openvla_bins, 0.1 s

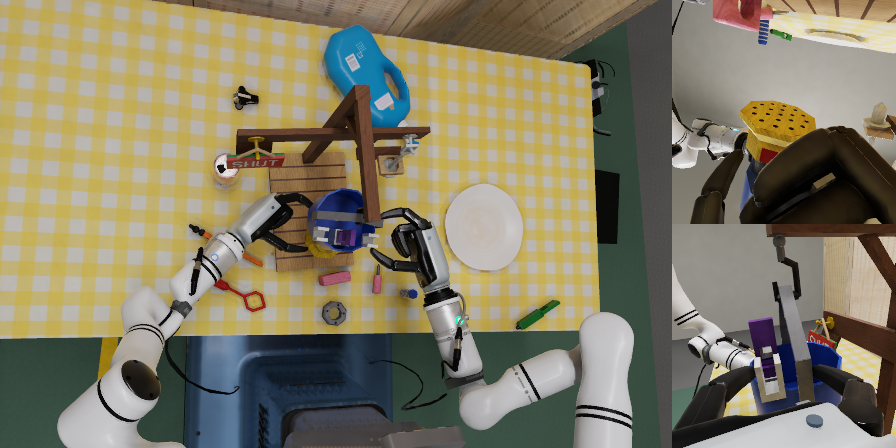R 69 17 788, -93 -27 -22, 23 -95 22, 48, tips -7 66 135, -6 134 142, -14 89 85, -32 88 81, -51 93 79. L -53 7 904, 96 25 14, 20 -93 31, 71, tips 13 52 135, 14 140 143, 20 86 84, 37 87 77, 56 94 73. Camera 1032, 25 -9 -96

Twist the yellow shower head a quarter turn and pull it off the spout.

128 126 128 131 127 115 80 128 128 128 128 128 128 128 128 128 128 128 128 128 128 128 128 128 128 128 128 128 189 128 128 128 128 128 128 128 128 128 128 128 128 128 128 128
